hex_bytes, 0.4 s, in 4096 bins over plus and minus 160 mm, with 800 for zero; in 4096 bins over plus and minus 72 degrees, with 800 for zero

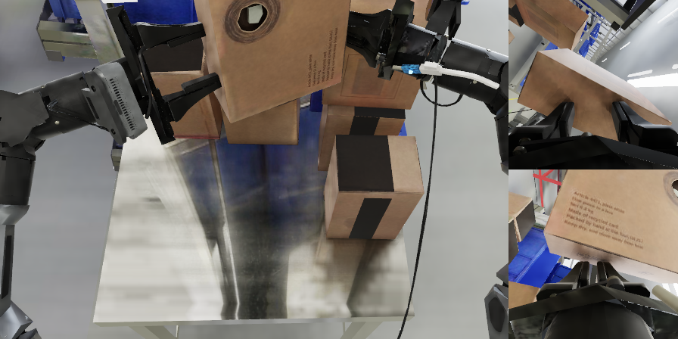R 96 420 448, -88 -1 48, -12 -96 -25, 9. L -73 394 376, 91 -1 41, -24 -82 51, 46. Camera 881, -3 87 50, 100 3 0

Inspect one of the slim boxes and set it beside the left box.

88F7157C184188F815DE67B78477CB7E17FB81268F
